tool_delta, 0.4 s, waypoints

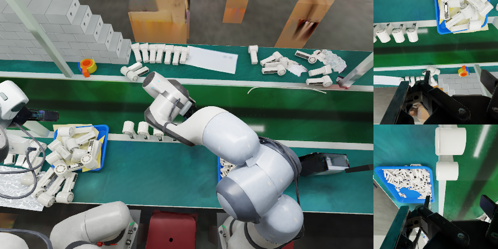R 68 856 462, 57 82 -3, 4 1 100, 85. L -464 594 331, 1 88 47, -100 -2 5, 85. Camera 1114, 2 89 45, 100 -2 0

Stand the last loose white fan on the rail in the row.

done
